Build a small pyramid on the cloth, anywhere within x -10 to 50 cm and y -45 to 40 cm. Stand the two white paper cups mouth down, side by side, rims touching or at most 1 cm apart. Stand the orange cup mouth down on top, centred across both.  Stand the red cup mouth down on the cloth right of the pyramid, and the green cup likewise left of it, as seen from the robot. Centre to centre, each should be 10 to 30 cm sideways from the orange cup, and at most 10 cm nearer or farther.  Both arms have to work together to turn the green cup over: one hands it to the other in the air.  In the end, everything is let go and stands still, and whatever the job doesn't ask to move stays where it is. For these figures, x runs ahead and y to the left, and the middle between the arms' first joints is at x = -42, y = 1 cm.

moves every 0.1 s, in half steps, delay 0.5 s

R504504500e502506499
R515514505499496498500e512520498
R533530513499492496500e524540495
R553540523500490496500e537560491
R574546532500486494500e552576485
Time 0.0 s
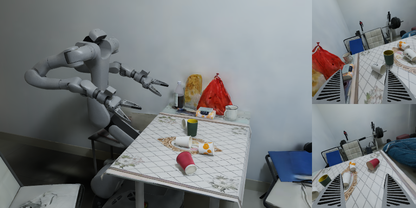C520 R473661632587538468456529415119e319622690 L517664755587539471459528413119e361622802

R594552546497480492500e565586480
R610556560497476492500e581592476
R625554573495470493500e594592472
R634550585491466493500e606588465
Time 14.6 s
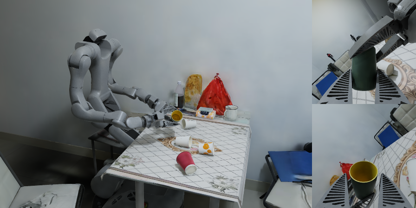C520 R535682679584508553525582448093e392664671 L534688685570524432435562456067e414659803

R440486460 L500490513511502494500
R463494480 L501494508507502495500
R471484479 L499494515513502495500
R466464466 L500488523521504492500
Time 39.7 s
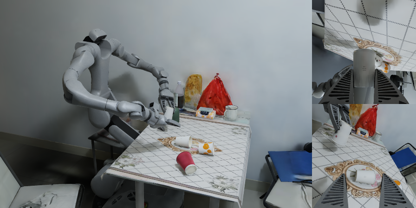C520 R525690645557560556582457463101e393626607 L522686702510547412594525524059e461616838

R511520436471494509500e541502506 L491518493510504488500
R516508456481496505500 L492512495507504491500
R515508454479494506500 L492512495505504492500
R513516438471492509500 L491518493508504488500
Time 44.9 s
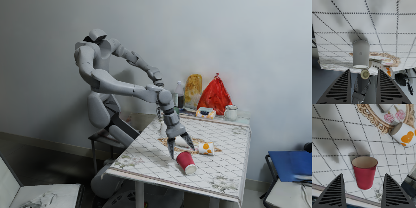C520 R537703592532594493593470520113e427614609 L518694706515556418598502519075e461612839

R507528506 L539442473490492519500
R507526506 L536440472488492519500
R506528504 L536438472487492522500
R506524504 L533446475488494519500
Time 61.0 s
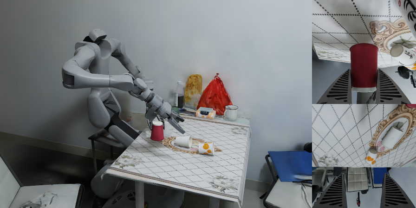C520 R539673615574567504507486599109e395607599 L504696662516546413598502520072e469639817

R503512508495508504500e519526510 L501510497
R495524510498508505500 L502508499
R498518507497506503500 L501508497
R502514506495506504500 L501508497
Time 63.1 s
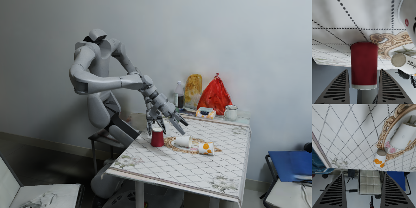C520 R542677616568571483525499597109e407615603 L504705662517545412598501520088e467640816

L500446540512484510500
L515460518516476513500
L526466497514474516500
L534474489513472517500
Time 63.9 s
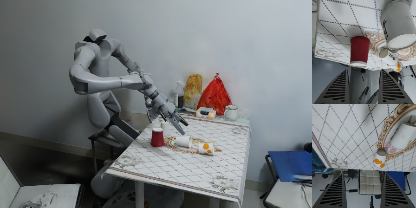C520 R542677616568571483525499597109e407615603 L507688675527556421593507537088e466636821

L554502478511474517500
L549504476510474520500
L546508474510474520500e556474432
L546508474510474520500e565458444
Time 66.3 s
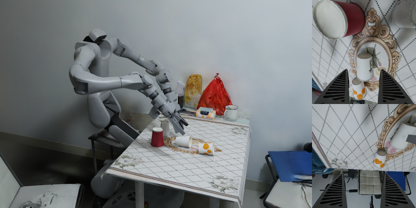C520 R542677616568571483525499597109e407615603 L538700663531588464542522588088e502616775

hold
hold
hold
hold
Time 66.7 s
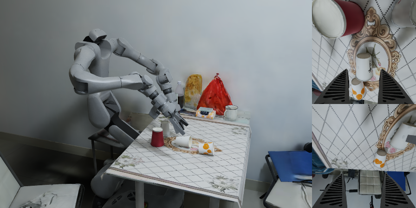C520 R542677616568571483525499597109e407615603 L539700663531588464542521588088e503614775

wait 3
L504526494500498500495
L508546488500496500495
L509550490502496499492
L504530494502498499495
L506524493e503492484
L508526493e503490484
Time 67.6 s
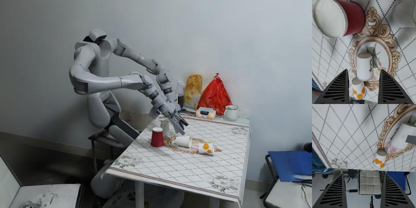C520 R542677616568571483525499597109e407615603 L539701662531588463542522588086e503615774

L514516493
L509516495
L508514497
L506512498
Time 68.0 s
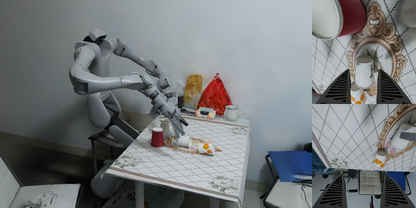C520 R542677616568571483525499597109e407615603 L539710660531588465540522589078e502616771

L506512498
L506514498
L506514498
L506514498
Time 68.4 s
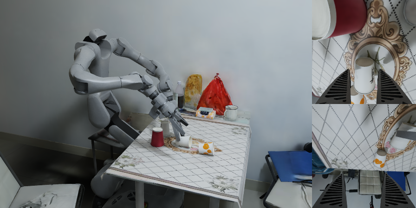C520 R542677616568571483525499597109e407615603 L540712659531588464540522589078e502615769

L504508500
L503504501e503492497
L503504501e503492497
L506496500
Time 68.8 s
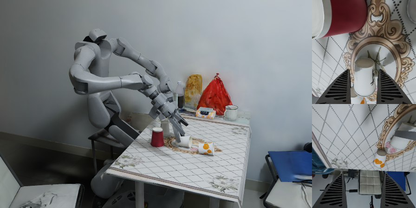C520 R542677616568571483525499597109e407615603 L541714658531588464540522589078e502615768

hold
hold
hold
R500500500500500500495 L500500500500500500495
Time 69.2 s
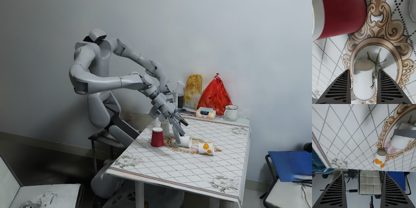C520 R542677616568571483525499597109e407615603 L541716658531588465540522589078e502615767

R500500500500500500495 L500500500500500500495
R500500500500500500492 L501500502500500500492
R500500500500500500492 L501500502500500500492
R500500500500500500492 L500500500500500500492
R500500500500500500493 L497500499500500500492
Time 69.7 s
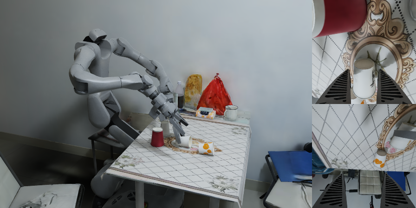C520 R542677616568571483525499597108e407615603 L541716658532588465540522589077e502615767

L497500499500500500492
L499500498500500500492
L500500500500500500495
L500500500500500500492
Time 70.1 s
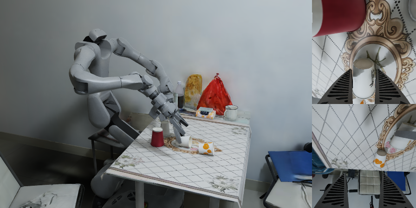C520 R542677616568571483525499597095e407615603 L542716658532588465540521589063e502615767

L500502500500500500495
L500502500500500500495
R499498498 L497472503500500500506
R499496498501500497500 L494442507
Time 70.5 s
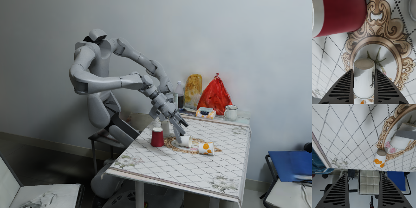C520 R542677616568571483525499597091e407615603 L541715658532588465540521589058e502615767

R499496498 L500436504
R497492499500496496500 L501462515494492507500
R499486496500494494500 L502478523488484515500
R497484491499496492500 L502490533485478518500
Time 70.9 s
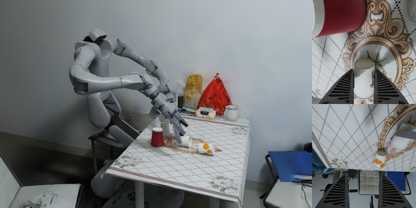C520 R542677616568571483525499597091e407615603 L541715658531588465540521589057e502614768

R497484491501496491500 L499492539484476521500e498500563
R495484491502496493500 L498494541483476523500e496498565
R494482489500496494500 L506490540482474521500
R493478488500494494500 L505492541482474521500
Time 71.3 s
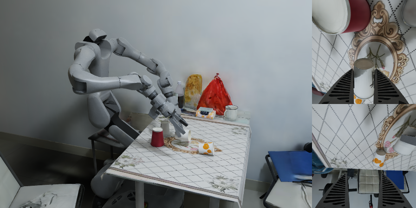C520 R542676616570570485524498597091e405614602 L540705660529588463536526590057e503612773

R493478486502494493500 L498494541482474521500
R491478482500498494500e470494498 L498494541482474521500
R489478483498498494500e474494499 L496496540482474521500
R481496488 L496498542482474521500
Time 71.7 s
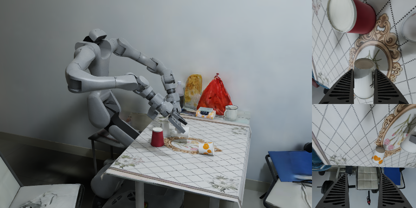C520 R541673615573567487521496598091e399612601 L539702666522587456515541590057e503613784

R483490483 L496498540483474523500
R487484483 L496498542483474523500e472498557
R488484485 L496496540482474521500
R488484485501500502500 L499496543482474520500
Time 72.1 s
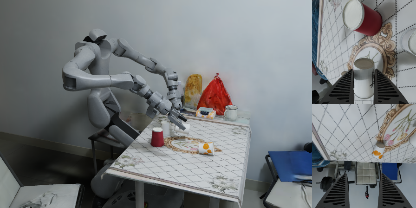C520 R540668612577563490518494598091e394609600 L539700673518584448491554584057e499616797

R488484485 L496500542482474521500
R487484483499502503500 L493502543482474521500
R487486481e496498500 L492500541482474521500
R487484483499502503500e498500501 L490502542482476521500
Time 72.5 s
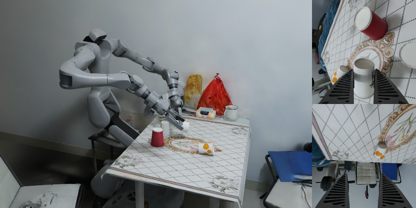C520 R537666608577563490517495598091e390607600 L538697681514578439464562570057e492616809

R476512487501502508500 L492502541482476521500
R481502484498502507500 L490504542482474521500
R486490480498502505500 L489504540482474521500
R487484481499502503500 L486506542483476523500
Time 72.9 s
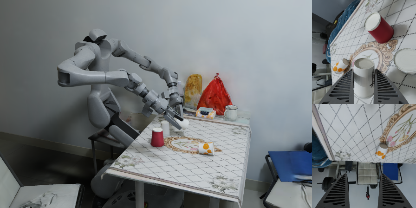C520 R536660605577562489518495598091e389605599 L537695687515570430443564552057e485615820

R487484481499504503500 L486506542483476523500
R487486481 L484504538482478521500e459492532
R487484483497502503500 L482504537482478520500e457496529
R487486483e502500499 L473512538482478521500
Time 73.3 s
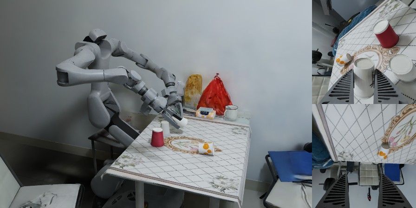C520 R532661602574566488520496598091e388604599 L536693694518562424426560530057e478613828

R489484483500502504500 L473512538483478523500
R477514489502502510500 L476508534480478522500
R484496487 L476506534480478520500e457504522
R489484483499502503500 L477508536482478520500e451514522
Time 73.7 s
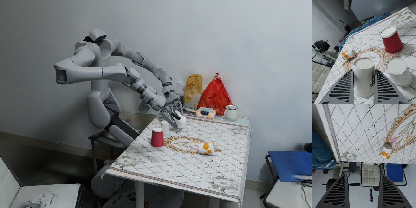C520 R529659599572568486522497598091e387602599 L536691701524553419414550508057e471610834

R487486483 L464522537481478524500
R490486485499502503500 L468518533479478525500
R483504489 L472514534480478522500e447522518
R488496492 L475512535480480520500e438530517
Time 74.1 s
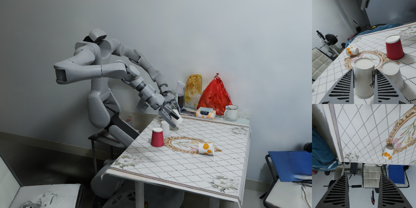C520 R527657596570570485523498597091e387602599 L533690708531545416408538487057e465608838

R488500492499502503500 L465518532479480523500
R488506496 L474518527482482520500
R492500496 L479520523483484517500
R493502498 L487526511490490508500e467534497
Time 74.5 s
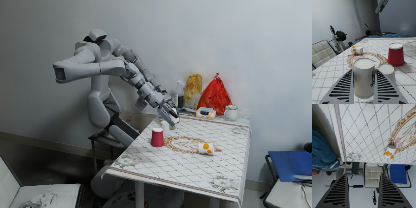C520 R525653592569570483525499597091e387601599 L529691714538538416408520468057e456610842

R493504498 L492530501
R496504500e510518503 L500522496
Re512524504 L505514496
R491524503502500506500 L502510495
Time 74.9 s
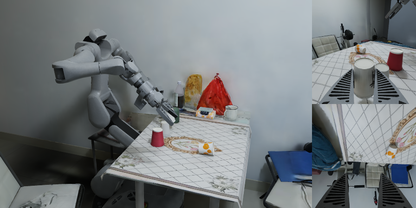C520 R524652591569570482526499597091e387601599 L524695719543532416411502455057e447616844

R494512500 L500510496
L501508497
L501508497
Re516538509 L499508498
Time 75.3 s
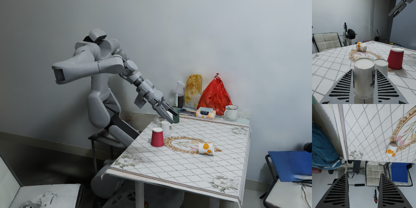C520 R524651591569570482526499597091e387602599 L523700719544532416412499453057e444621843

Re521546509 L499506498
R494524507 L501504497
hold
R502492493
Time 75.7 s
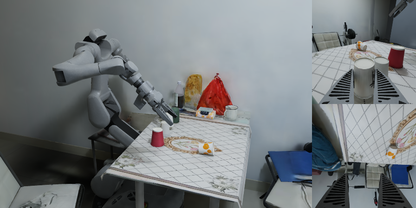C520 R524653591568571482526499597091e388604599 L523703719545532416412500453057e444623842

R502492495
R499498496
hold
hold
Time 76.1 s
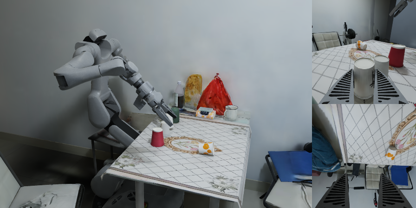C520 R523654592568572483525499597091e390609600 L523704719545532416412500453057e443624841

hold
hold
hold
L498508494
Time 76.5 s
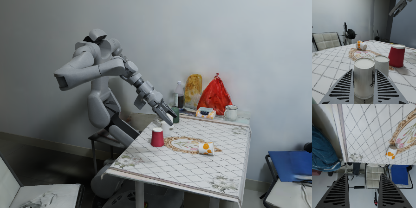C520 R523653591568571483526499597091e390610601 L523704719545532416412500453057e443624841

L495512491
L499510492
L502508495
L503508497
L502508499
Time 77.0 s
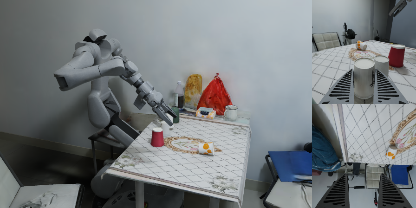C520 R523653591568571483526499597091e390610601 L522705718544532416412500453057e443625841

L500508500
L499510498
L501508497
hold
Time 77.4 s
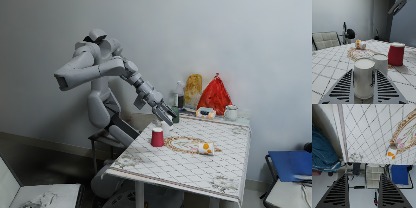C520 R523653591568571483526499597091e390610601 L522707717544532416412500453057e443627840

hold
hold
hold
L500500500500500500518
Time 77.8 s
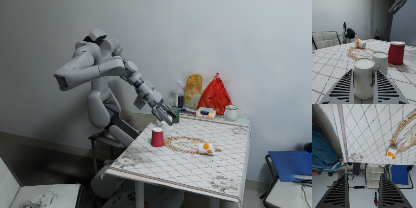C520 R523653591568571483526499597091e390610601 L522709717544532416412500453057e443628839

L500500500500500500518
L500500500500500500511
hold
hold
